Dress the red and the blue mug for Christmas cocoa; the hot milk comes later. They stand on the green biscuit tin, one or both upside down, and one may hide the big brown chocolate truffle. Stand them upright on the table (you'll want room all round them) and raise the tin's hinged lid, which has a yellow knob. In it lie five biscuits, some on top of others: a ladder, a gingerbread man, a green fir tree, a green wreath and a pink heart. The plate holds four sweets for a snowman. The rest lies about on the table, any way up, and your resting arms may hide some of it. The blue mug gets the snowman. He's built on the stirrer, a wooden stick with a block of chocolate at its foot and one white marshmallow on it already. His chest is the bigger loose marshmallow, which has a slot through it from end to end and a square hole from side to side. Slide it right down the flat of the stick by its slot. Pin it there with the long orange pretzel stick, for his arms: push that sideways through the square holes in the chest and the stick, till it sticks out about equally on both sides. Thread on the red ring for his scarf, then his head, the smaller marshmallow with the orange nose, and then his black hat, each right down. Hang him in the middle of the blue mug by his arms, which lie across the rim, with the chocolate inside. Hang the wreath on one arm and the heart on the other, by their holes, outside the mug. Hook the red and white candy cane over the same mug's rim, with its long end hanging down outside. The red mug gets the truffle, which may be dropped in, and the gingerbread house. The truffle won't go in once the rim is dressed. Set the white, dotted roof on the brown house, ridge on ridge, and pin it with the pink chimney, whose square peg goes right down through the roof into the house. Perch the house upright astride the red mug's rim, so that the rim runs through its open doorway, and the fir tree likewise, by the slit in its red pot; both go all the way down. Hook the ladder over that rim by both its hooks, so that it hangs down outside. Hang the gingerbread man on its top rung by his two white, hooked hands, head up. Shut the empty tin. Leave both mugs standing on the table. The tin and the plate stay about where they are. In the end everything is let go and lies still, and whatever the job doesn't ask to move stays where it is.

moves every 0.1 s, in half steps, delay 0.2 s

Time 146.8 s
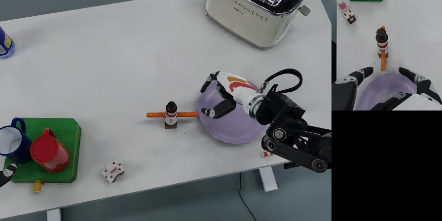C568 R521702338433574499498500600045e603643275 L400702301543544579413497549084e395668190

Re495484505
Re497486506 Le511516494
Le511514494
L502506498
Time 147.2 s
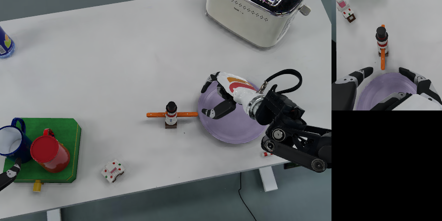C568 R521703337434575499499501600045e602642275 L400704301543543579412499548084e398671190

hold
L498496502
hold
hold
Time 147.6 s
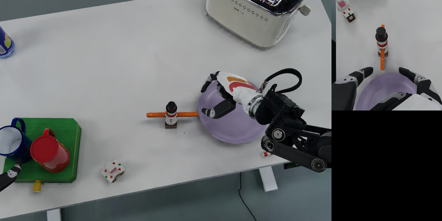C568 R521703338435576499498500600045e602642275 L400705301543543579412500548084e399673189

hold
hold
hold
L506508511
